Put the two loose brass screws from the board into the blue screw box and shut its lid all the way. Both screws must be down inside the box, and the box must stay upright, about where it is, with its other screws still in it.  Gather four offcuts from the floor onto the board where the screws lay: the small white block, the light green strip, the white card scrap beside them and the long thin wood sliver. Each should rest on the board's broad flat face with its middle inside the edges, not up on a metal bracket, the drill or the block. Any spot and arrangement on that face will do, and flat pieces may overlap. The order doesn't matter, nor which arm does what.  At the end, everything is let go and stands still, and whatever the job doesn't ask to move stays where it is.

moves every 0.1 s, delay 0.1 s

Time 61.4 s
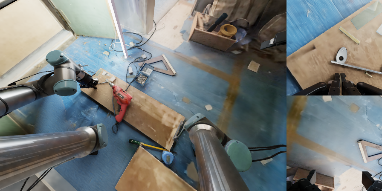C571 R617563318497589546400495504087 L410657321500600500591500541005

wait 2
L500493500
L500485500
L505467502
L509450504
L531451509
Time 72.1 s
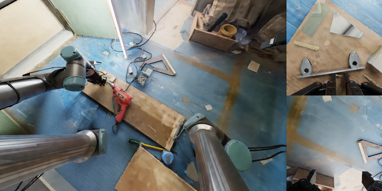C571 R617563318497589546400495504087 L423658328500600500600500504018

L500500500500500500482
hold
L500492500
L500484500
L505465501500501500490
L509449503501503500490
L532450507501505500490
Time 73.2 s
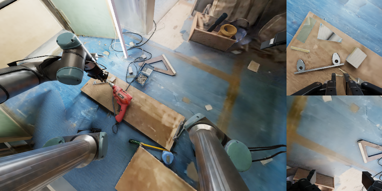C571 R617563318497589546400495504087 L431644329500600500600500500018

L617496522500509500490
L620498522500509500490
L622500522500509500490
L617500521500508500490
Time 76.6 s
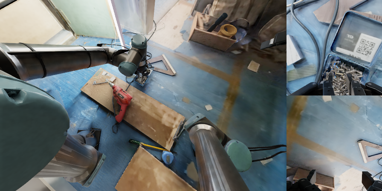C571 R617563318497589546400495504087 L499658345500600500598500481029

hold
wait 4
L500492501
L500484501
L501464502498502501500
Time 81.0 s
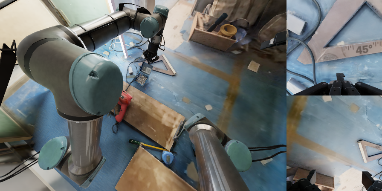C571 R617563318497589546400495504087 L513646365486596476586500449000

L476481464519500489500
L475487462519500488500
L475496461516500490500
L475502460513500492500
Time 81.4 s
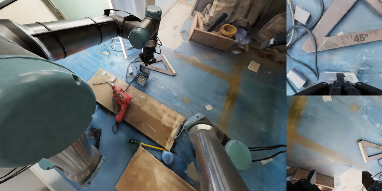C571 R617563318497589546400495504087 L508641357494599490586500449000

L476511463509500495500
L478517465506500497500
L481523470503500498500
L483527475
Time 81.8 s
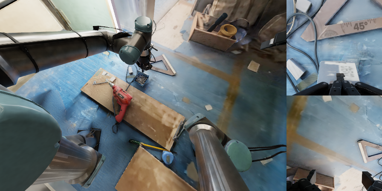C571 R617563318497589546400495504087 L503643347499600499586500449000

L487527481
L490526486
L493521491
L496517495
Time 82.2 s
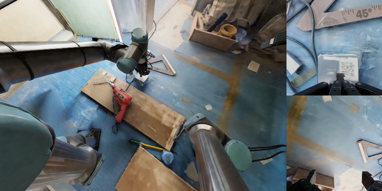C571 R617563318497589546400495504087 L499650342500600500586500449000

L497512498
L498508499
L498504500
L499502500
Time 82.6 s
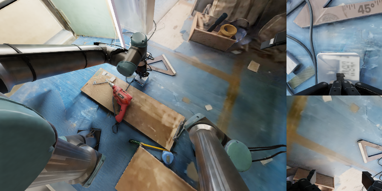C571 R617563318497589546400495504087 L499653341500600500586500449000

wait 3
L499492500
L499484500
L496464495500500500540
L495445492501500500540
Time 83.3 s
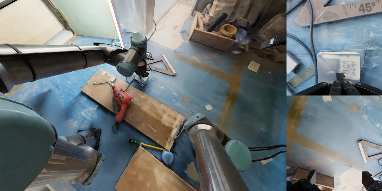C571 R617563318497589546400495504087 L498652341500600499586500449000

L491438486501500500540
L489436482501500500540
L489448483501500500540
L491459485500500500540
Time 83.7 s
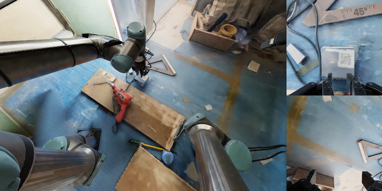C571 R617563318497589546400495504087 L497640338500600500586500449036

L494473490500500500540
L496483493500500500540
L498490497500500500534
L499493499500500500518
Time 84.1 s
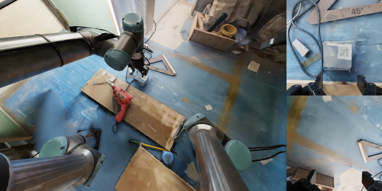C571 R617563318497589546400495504087 L495632335500600500586500449074

L500495500500500500508
L500496500501500500507
L500497500
hold
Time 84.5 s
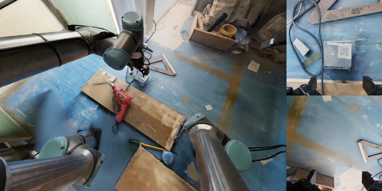C571 R617563318497589546400495504087 L494631335500600500586500449088

hold
hold
hold
hold
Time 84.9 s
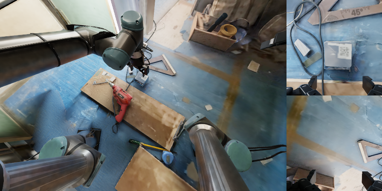C571 R617563318497589546400495504087 L494631335500600501586500449087

hold
hold
hold
hold
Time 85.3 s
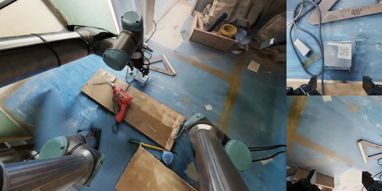C571 R617563318497589546400495504087 L494631335500600501586500449087

hold
hold
hold
hold
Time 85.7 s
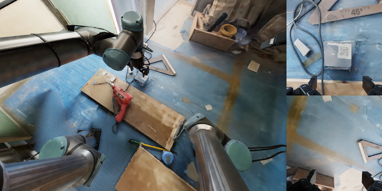C571 R617563318497589546400495504087 L494631335500600501586500449087

hold
hold
hold
hold
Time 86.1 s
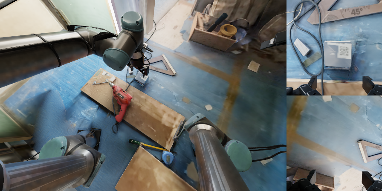C571 R617563318497589546400495504087 L494631335500600500586500449087

done
